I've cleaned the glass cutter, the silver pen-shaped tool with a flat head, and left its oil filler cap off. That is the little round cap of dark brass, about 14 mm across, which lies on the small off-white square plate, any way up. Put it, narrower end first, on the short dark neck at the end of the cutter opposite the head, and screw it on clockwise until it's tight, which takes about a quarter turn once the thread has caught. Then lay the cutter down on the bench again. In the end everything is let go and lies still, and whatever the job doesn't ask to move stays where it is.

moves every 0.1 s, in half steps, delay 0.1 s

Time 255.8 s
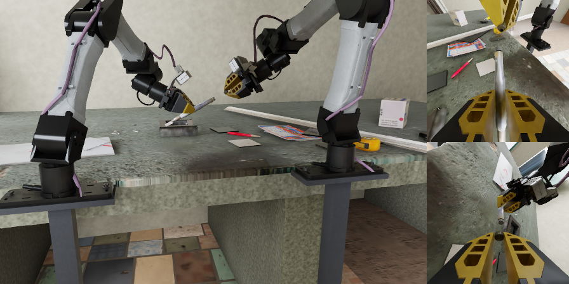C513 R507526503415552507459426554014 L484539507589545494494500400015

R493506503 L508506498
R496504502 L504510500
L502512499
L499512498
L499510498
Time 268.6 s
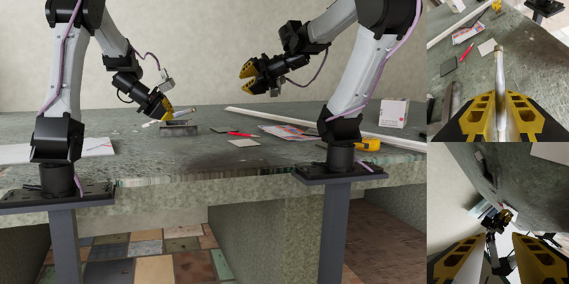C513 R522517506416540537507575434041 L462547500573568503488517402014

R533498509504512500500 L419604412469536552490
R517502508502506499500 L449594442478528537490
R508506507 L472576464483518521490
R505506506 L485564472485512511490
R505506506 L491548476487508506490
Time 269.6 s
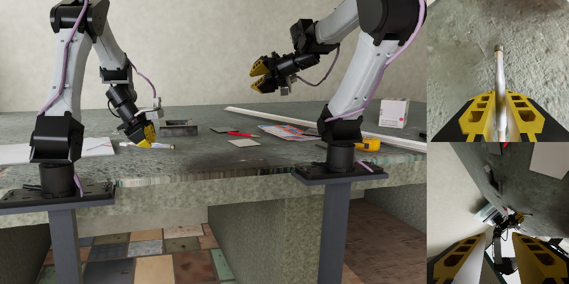C513 R526517507418540542504576435041 L452564492554583488472505404014

L498522477487504500490
L498522477487504500490
L499522478487504500490
L501518478487502500490
L500510482489502501490
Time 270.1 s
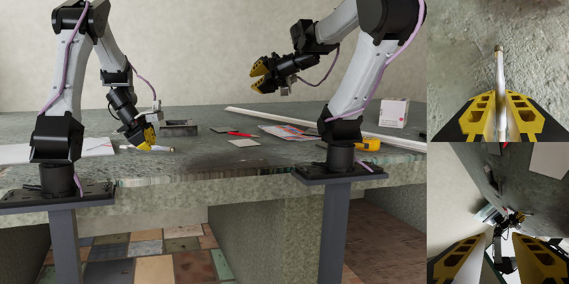C513 R526517507418540542504576435041 L452567491554583485471502404014

L500500487494500501490
L498498492
L500498496
hold
hold
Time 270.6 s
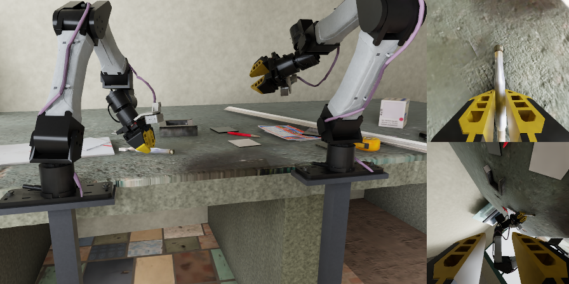C513 R526517507418540542504576435041 L452567489554583483470499404014

L501498502500500500529
L501500502500500500529
L501498502500500500522
L499500503
hold
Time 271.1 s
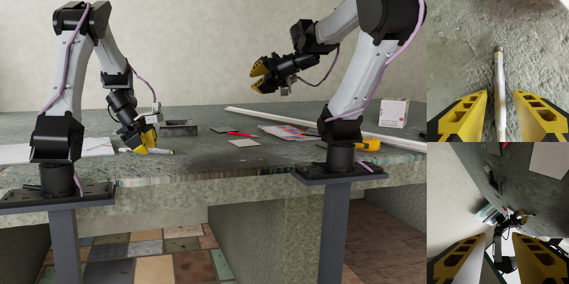C513 R526517507418540542504576435041 L452567489554582482470499405042

hold
L497474504
L495448504
L483398510
L472356515
L468350513506500499500
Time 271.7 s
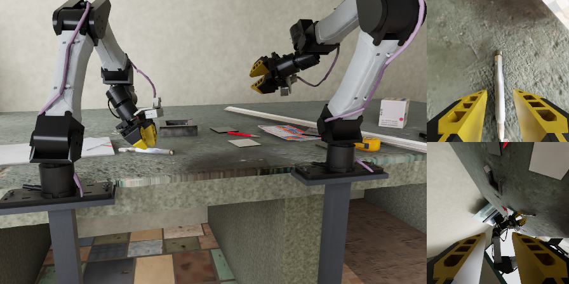C513 R526517507418540542504576435041 L451558491554582481470497405042

L465366501
L475420485
L484458481
L491478485
L490482494
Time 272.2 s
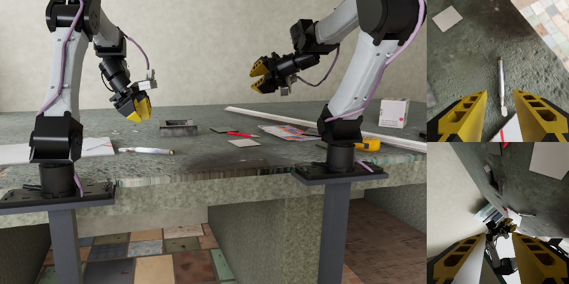C513 R526517507418540542504576435041 L448544492554582481470498405042

L491482500
L492484502505500502500
L493484503507500501500
L495484504507500501500
L498488505
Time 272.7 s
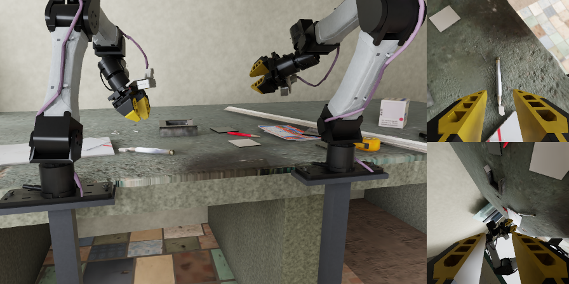C513 R526517507418540542504576435041 L447542491554582481470498405042

L500494504
hold
hold
hold
hold
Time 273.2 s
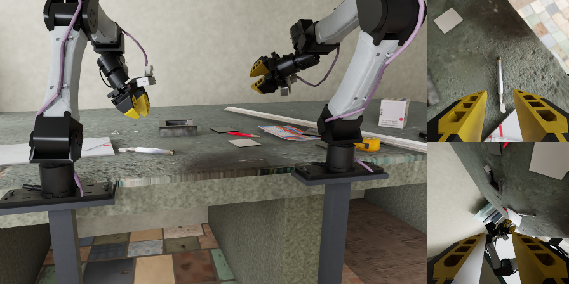C513 R526517507418540542504576435041 L447541491554583483470499405042

hold
hold
hold
hold
hold
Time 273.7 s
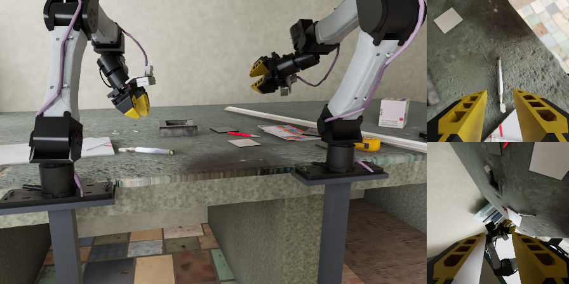C513 R526517507418540542504576435041 L447541491554583483470499405042

hold
hold
hold
hold
hold
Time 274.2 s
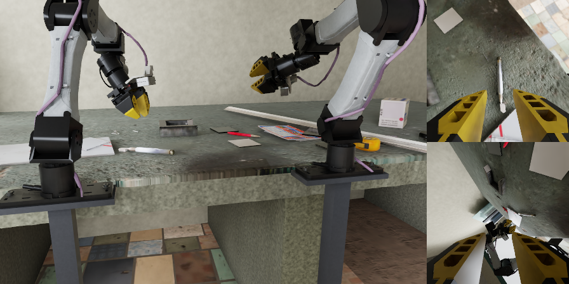C513 R526517507418540542504576435041 L447541491554583483470499405042

done
